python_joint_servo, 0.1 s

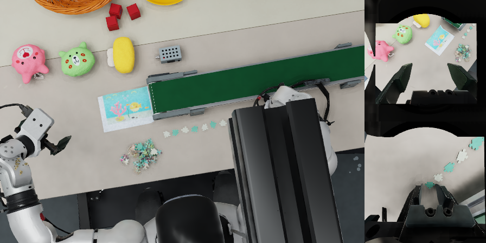R joints -73 -75 90 25 -3 -39 55, 255 -268 14, 0 1 -100, 75 66 0, 29. L joints -61 95 -46 18 -47 28 -71, 300 279 155, 40 -49 -77, -77 -64 1, 76. Camera 89 7 1240, 15 -3 -99, -18 -98 0
right.servo_j([-1.265, -1.313, 1.575, 0.440, -0.046, -0.676, 0.962])
right.gripper.move(0.029)
left.servo_j([-1.060, 1.658, -0.800, 0.307, -0.823, 0.497, -1.235])
left.gripper.move(0.076)

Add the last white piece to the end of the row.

right.servo_j([-1.317, -1.362, 1.565, 0.277, 0.004, -0.563, 1.037])
